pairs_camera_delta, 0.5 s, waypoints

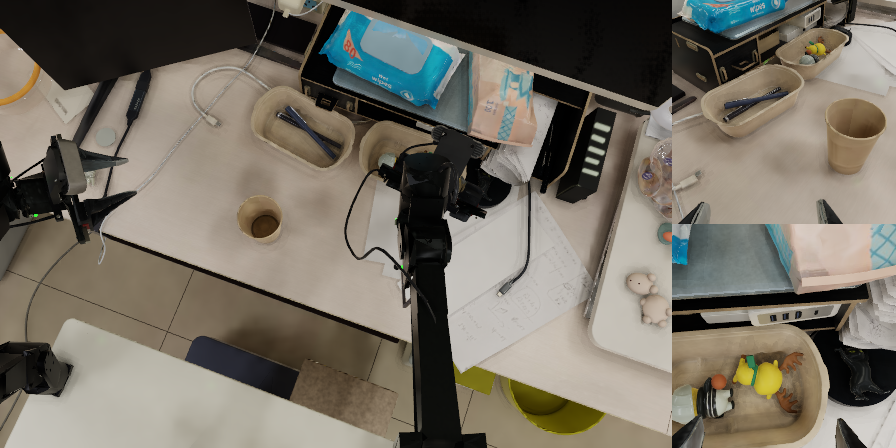R 165 -82 940, 32 -47 83, 89 44 -9, 62. L -317 -69 888, 89 -24 38, 34 91 -22, 52. Camera 1044, 0 -23 -97

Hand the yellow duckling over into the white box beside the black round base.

done
